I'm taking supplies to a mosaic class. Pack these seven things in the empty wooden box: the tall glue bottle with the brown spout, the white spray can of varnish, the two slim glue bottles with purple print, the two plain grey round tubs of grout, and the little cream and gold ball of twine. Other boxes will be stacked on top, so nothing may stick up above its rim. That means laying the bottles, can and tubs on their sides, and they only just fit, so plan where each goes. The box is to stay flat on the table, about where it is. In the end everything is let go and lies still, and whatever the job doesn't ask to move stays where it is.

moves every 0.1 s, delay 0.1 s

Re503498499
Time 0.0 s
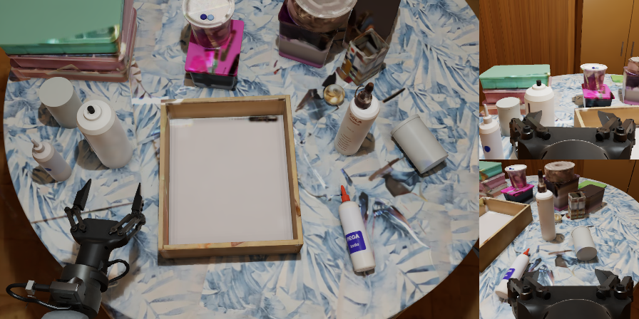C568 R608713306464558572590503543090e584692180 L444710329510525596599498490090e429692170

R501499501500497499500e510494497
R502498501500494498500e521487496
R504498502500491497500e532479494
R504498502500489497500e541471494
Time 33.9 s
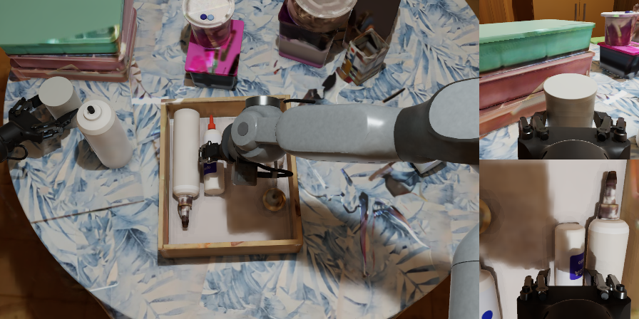C568 R485757356472593522404472495055e573627312 L402748390556538573580499440072e394677265

L500475501
Re503505499 L501483502
Re503505499 L502493501
hold
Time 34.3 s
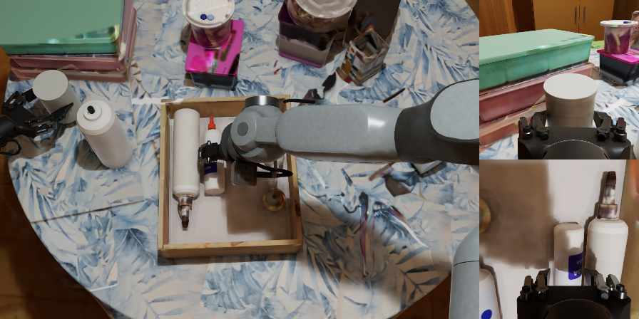C568 R485757356472593522404472495055e573627312 L402742391556538573580499439072e390676261

hold
L498499501
L498499501
hold
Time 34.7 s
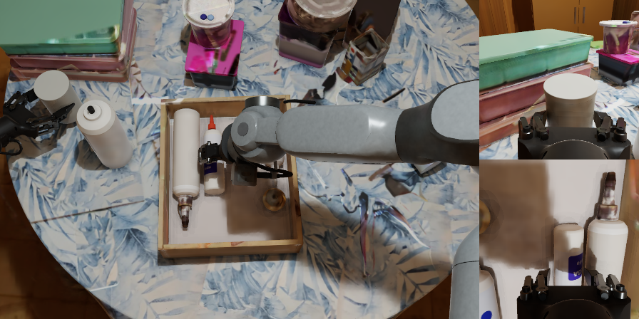C568 R485757356472593521404472495055e574628312 L402742391556538573580499440072e390676261

L500498501
hold
R502493501 L502496501501504504490
R504485501 L503494501502508508490
R507471503 L510485504501514514490
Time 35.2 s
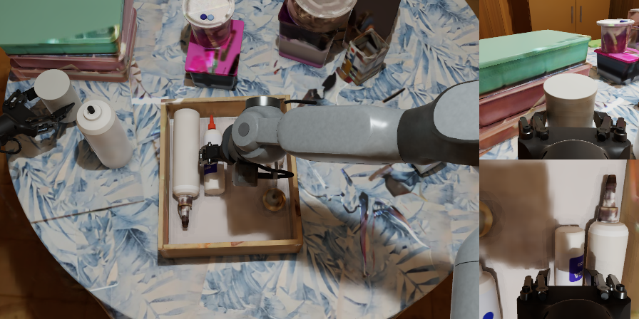C568 R486755355472594521404472495055e576625311 L403740391558539571576504435072e389674263

R509463504 L515478506500517518490
R521458505504499499500 L526463511500520519490
R532458506508497497500 L533460510498521520490
R550469506510495496534 L539458509499522520490
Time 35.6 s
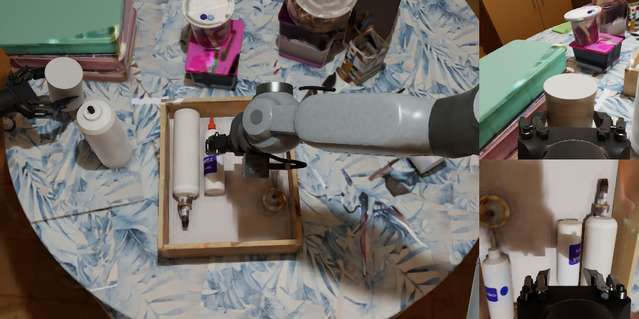C568 R493740356473593525404475491055e585616308 L411729394562558553551521417072e389664271

R562480505511494495534 L542459506499522520490
R570488503508494495523 L545467498500522520490
R568490501506493495507 L545471494501522520490
R570493503505494495500 L546481485502522521490
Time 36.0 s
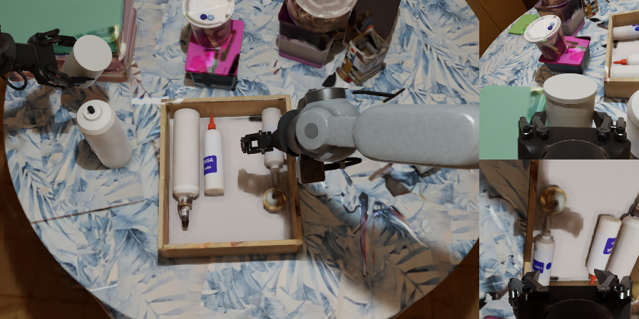C568 R518734357476591534404484476089e601608298 L428715394555577533515530406072e390654280

R569497501504494496500 L548484481504522520490
R570500502504495496500 L548493473504523519490
R570503501504496497500 L547497469505523519490
R569504500504496497500 L547503463506524519490
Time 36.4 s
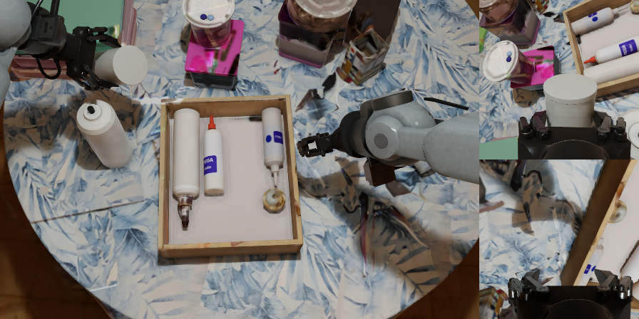C568 R545734358477590537407491464089e616606285 L446710385539589523476534409072e390649283

R570505500503497497500 L547506459506524519490
R570504503502497497500 L544512454506523518490
R570504504501497497500 L543514451507524517490e499491502
R570504505501497497500 L539518447507525517490e498491502
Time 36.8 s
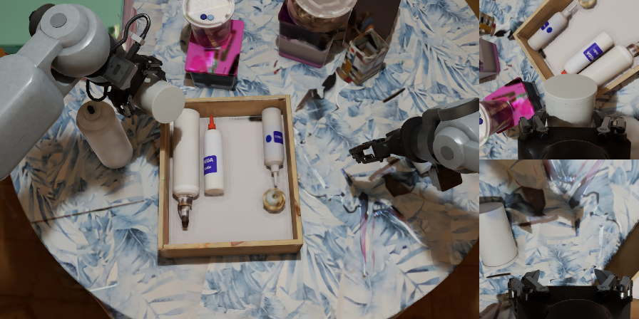C568 R571736357478590537410496456089e627606272 L464714368522595522439531427072e390648283

R571504505500497497500 L533519447508524516490
R563503504499499497500 L531521444507524514490
R554502505499499497500 L530522442507526514490
R539501504 L527524441507526514490
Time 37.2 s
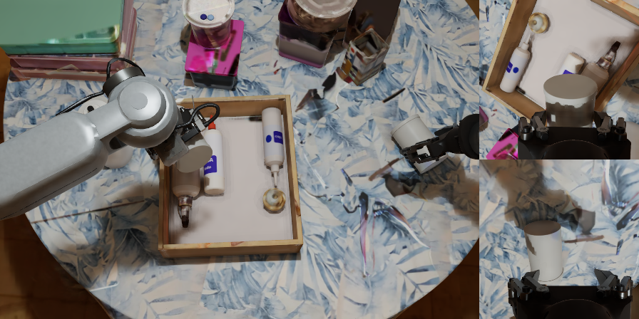C568 R595738358479591535413499451089e631607266 L476721348508595529412521457072e391646285

R531501504500500499500 L525524441506526514490e511495511
R516500502 L519520450505522512490e513490514
R508500502 L513514462505519511490
L506509477503513509490
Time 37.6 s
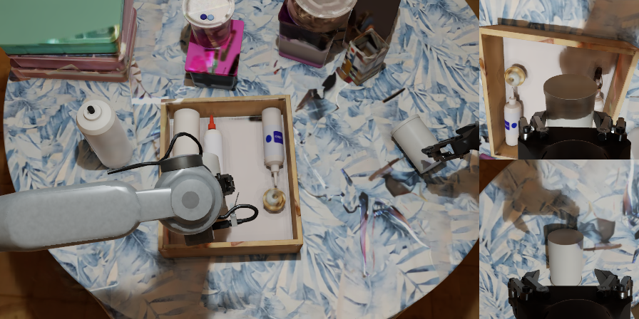C568 R602738359480592535413499451089e631607265 L484729329501593536401506488072e396645289

L505506485502510507490
L501502496502505504490e508488509
L501502497e504489506
hold
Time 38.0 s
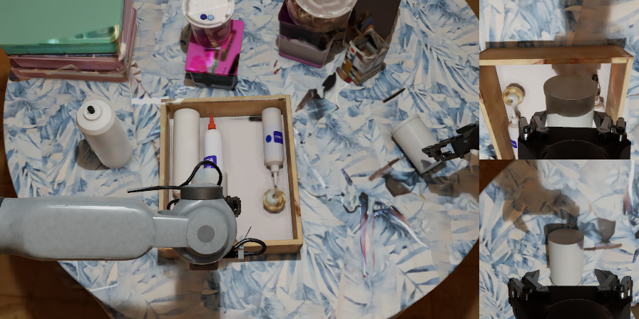C568 R603738360480592535413499452089e631607265 L485730325499593538400500497072e399643292

hold
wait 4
R495513505500499499500 L501508501
R491526510 L502515501501499500490
R489535509 L500525497
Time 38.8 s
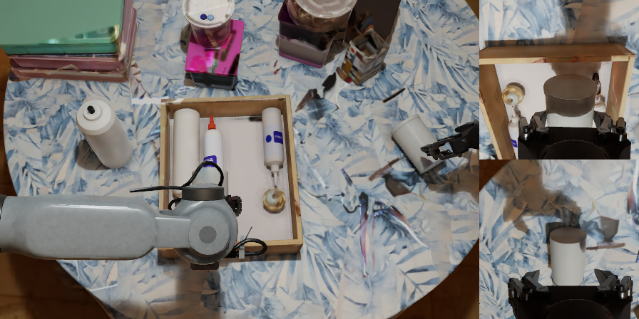C568 R601742362480591536413500451089e629609270 L485733326499592539400500496072e400643292

R491538510 L500531495e507504503
R493532508 L499534494e508504504
R494526506 L498532496
R496515504499500500492 L498528497
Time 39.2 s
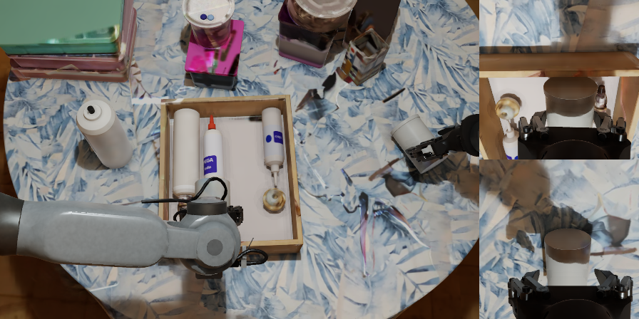C568 R599755366480592535413500451089e623614279 L486745324499592539400500496072e403647293

R497509502499500500492 L498525498
R498503502500500500460 L499517500
R498501501500500501460 L499512499
R499500501500500501460 L500505499500500500514
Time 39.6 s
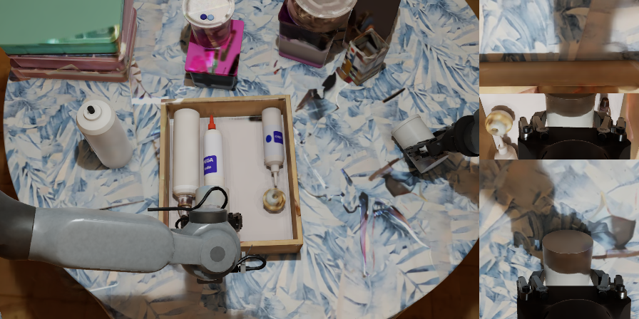C568 R598757366480592534413500451071e622615282 L486753324499592539400500496072e405650293

R499500501500500500460 L499503499499500500508e502495503
R499494500501500500460 L500501499499500499506e502493503
R498487500
R500480501
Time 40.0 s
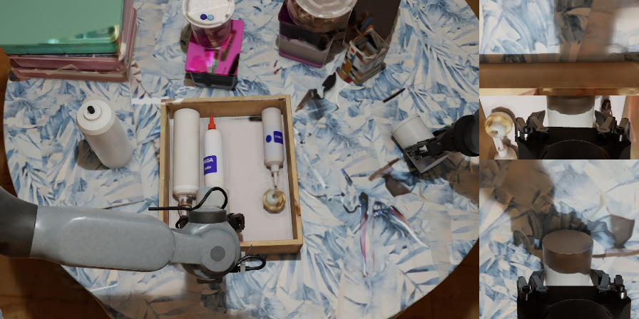C568 R598755366480592534413500450071e622614281 L486753324499592538400501496080e405649294

R501476502
R500484502
R499493501
hold
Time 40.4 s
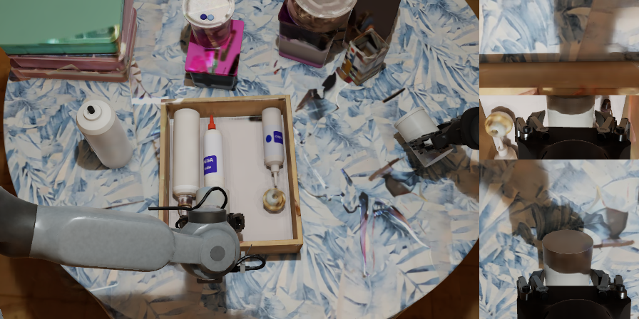C568 R598749367480591535413500450071e624611278 L486753324499592538400501496080e405649294

hold
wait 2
R491496495498496501490 L500493500
R482492491497492501490 L500485500
R468486487496488502490 L500472502
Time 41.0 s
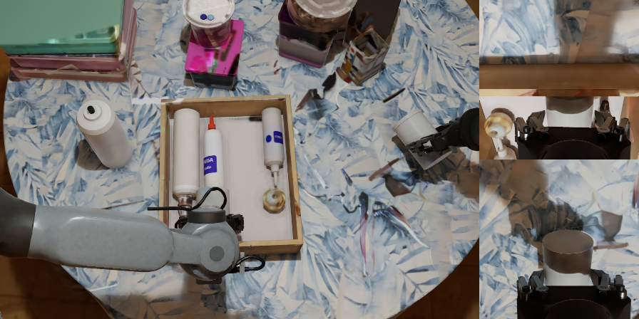C568 R595748364477592531416498446071e623610278 L485751323499593537400500496080e404647294

R457482481495485503490 L501464502
R450479479495484502490 L499465503498495495500
R447478477495484502490 L496470501494490491500e477482489
R445477476496484503490 L482477503491484487510e463485476
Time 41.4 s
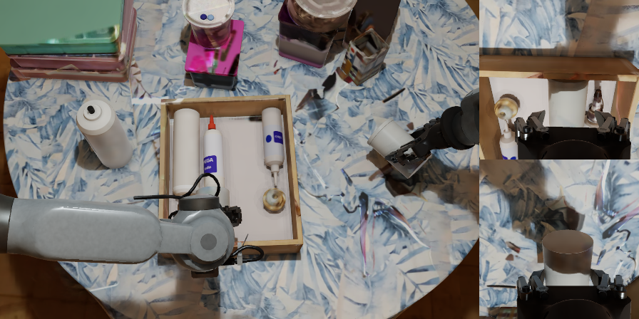C568 R576740355469593518430490429071e620604280 L483739322502595532401506488080e397641290

R447478476496484502490 L472481504489481485510
R447480474495483502490 L460482505488479485507
R446480475496482502490 L459480506488478485500
R445481475496482501490 L455480508487478486500
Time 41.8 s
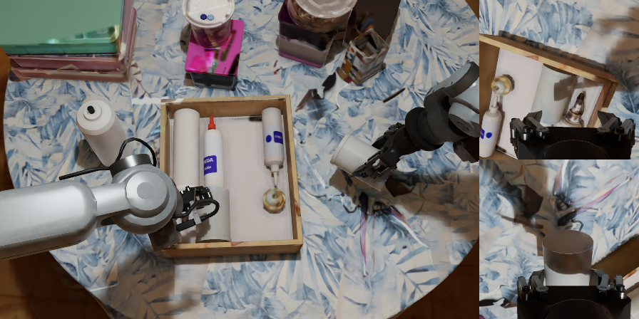C568 R555733344463593503449483416071e614597284 L469732321517597516412522457089e380637274

R444483474495482501490 L453481510487479486500
R443486474494481502490 L452482514488478485500e474497455
R444489473494481502490 L453484515488478485500e481500460
R444497472493481502490 L455488516487478485500
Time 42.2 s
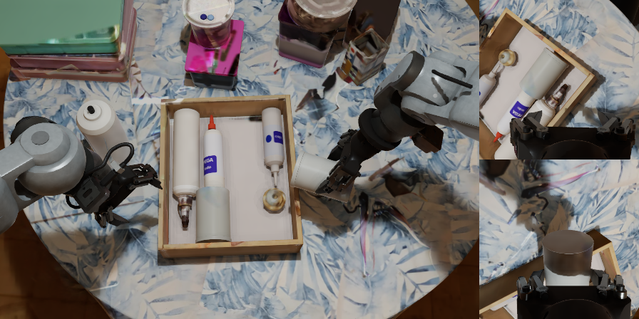C568 R533726332462591486472474407071e602593292 L451725324536593503436527428089e369634257

R444501472493481502490e452501530 L455490518487479485500
R453508476494483503490e457506526 L454494520488479484500
R461511479496485503490 L454497521489478484500
R474513484497489502490 L455502521489479483500
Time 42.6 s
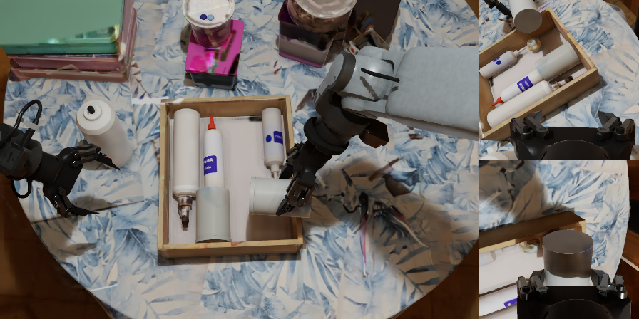C568 R515728323464588469496466406071e588594301 L434721330558581501468524408089e365635249

R479511487497492503490 L456504523490479482500
R489507494499496502490 L458509527491478482500
R495503498 L462512530492479482500
R497500500 L468517537494479482500e513529518
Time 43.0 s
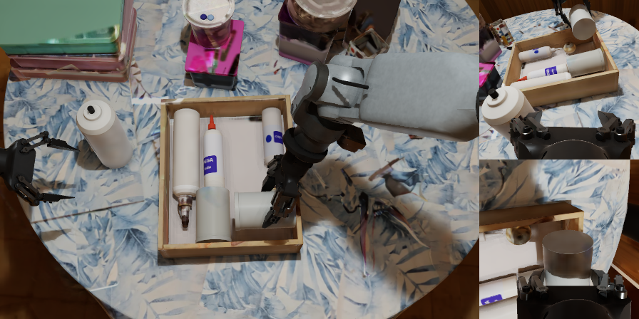C568 R510731319465587465503464407071e583597305 L420723339578561511502515401089e367640250

R497499500 L472520544495478482500e518537523
R498500500 L482519539495481484500
R498500500 L486518532496483487500
L492511520496488491500
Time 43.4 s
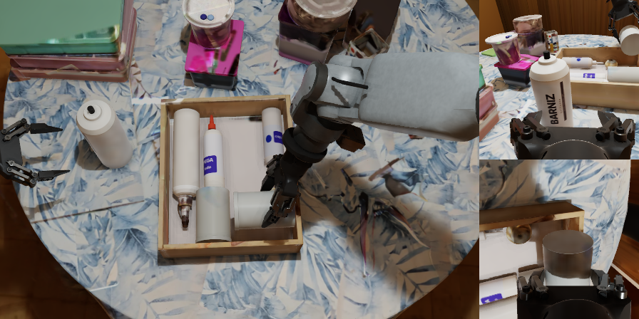C568 R510731319464587465504464407071e583597305 L413729355586542531532505405089e373651257

L495507509496492494500
L497501506499496496500
L499502501
L500500501
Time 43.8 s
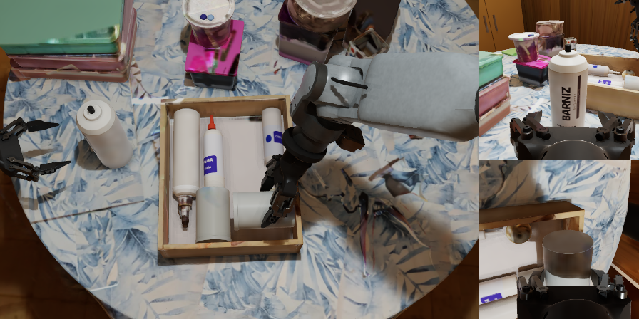C568 R509731319464587465504464407071e583598305 L412731357586538535538499408089e375655259

hold
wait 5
R499507500 L514505507
R497514500501500501490 L528511513499499501500
R499524498 L537514514
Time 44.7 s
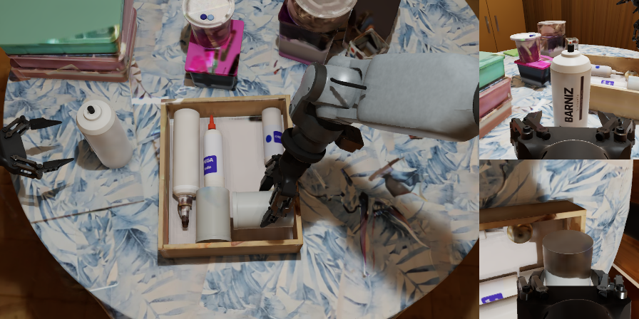C568 R509734320464587466504465406071e582600306 L417733361585538537540500408089e377656261

R500530498 L538514511
R501533498 L530512510
R502533497 L523511507
R502528497 L512508504500501500496
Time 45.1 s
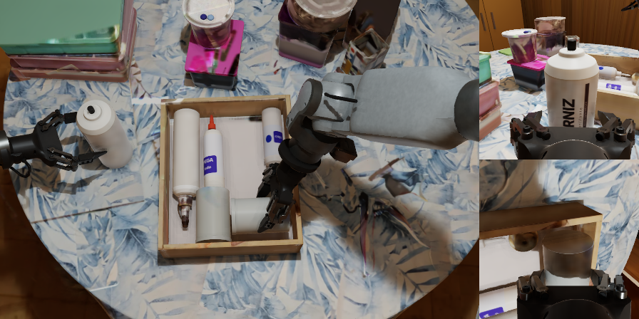C568 R508745320463586466504465406071e580607308 L430737365585538536539500408089e380659265

R502524498 L505505501
R502517499 L500503500500500500460
R502512499 L500502500500499500460
R502507499500500500515 L500502500499499501460
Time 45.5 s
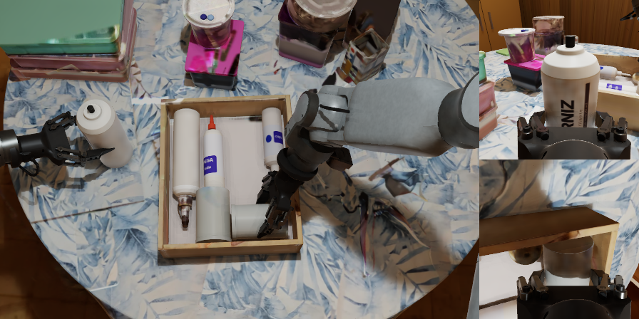C568 R508752319463586466504465406071e578613310 L431738366585537536539500408075e382660266

R502504499500500500515 L500501499499500501460
R503502499500501500513 L499495498500501501460e497501495
R503501500 L499489498e494498493
R503501499 L500480501
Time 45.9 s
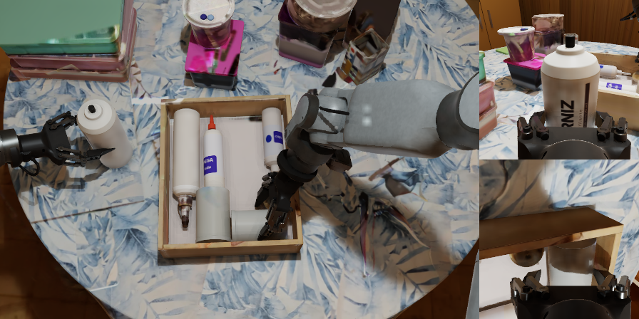C568 R508753320462586466504465406085e578614310 L431738365585539535538499408075e381659265

R502501499 L501473503
R502501499 L502479505
R502501499 L502489504
L502496502
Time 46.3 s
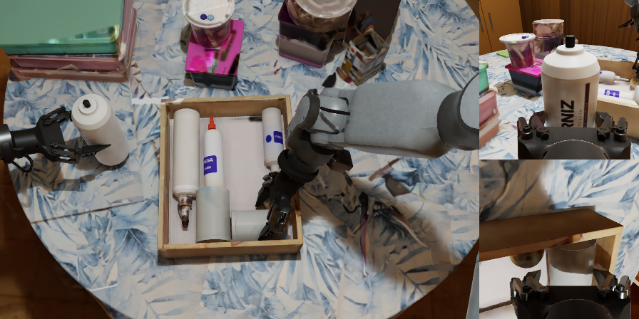C568 R508753320463586466504465406085e579614310 L431732365585539535538499408075e378657263

L501496503
L500496503
L500496503
L500496503
L500497502
L500498501
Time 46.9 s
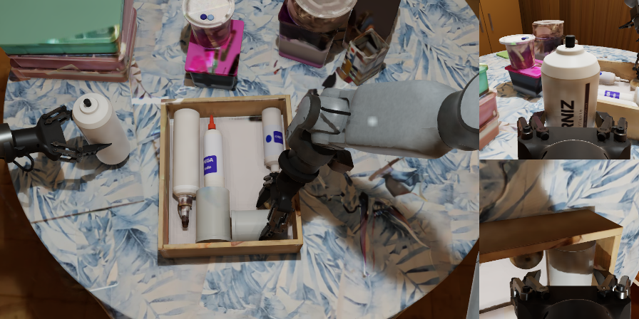C568 R509753319463586466504465406085e579614310 L431731365585539535538500408075e378657263

hold
hold
R500493502 L501498500502503503490
R500486505 L502497499505506506490
R499476511 L510492498509510512490
